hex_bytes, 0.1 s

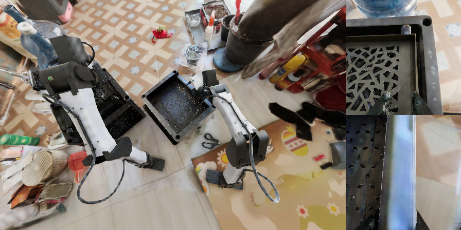R 69 622 373, -40 78 49, 77 0 64, 30. L -378 378 308, -51 71 49, 75 9 66, 22. Camera 777, -9 94 33, 100 10 0

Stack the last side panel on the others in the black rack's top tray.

7FF8047FD7F57FA7F8FF57FF7FC7FA800800800C40
